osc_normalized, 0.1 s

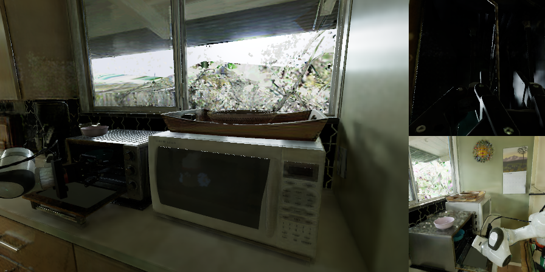R 534 192 143, 88 -47 1, 1 0 -100, 37. Camera 33 -579 428, 85 48 -19, 49 -87 -2

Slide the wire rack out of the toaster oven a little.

[0.000, 0.000, 0.000, 0.000, 0.000, 0.000, 0.17]
